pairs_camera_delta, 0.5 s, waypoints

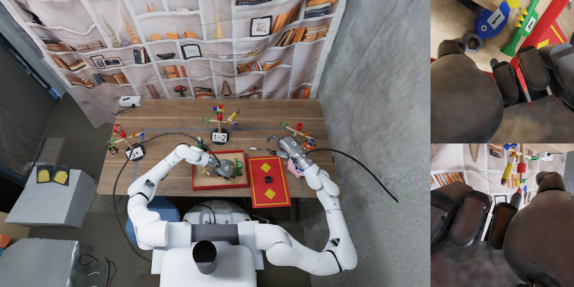R 270 8 1224, -64 -3 77, 1 100 5, 32, tips -38 -144 234, -37 -184 233, -9 -140 134, 11 -142 126, 27 -153 114. L 65 181 1402, 7 23 97, 100 2 -8, 47, tips -44 142 229, -43 197 230, -13 148 138, 9 151 137, 24 157 120. Camera 1416, -2 -47 -88

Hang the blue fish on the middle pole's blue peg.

R: position x=+0 y=+0 z=+0 grip=+2 thumb thumb_x=+0 thumb_y=-1 thumb_z=+0 index index_x=+0 index_y=+0 index_z=+0 | L: position x=+2 y=+15 z=+33 rotation rx=-0.5 ry=+0.0 rz=+0.0 grip=+2 thumb thumb_x=+0 thumb_y=+0 thumb_z=+0 index index_x=+0 index_y=+0 index_z=+0
